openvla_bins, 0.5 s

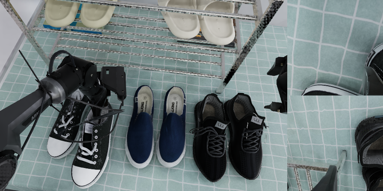R 350 -15 566, 1 19 98, -18 97 -18, 90. L -131 22 680, 5 36 93, 5 93 -36, 16. Camera 690, 0 -46 -89

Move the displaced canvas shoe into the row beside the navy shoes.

128 128 128 128 128 128 230 129 126 128 128 127 127 0
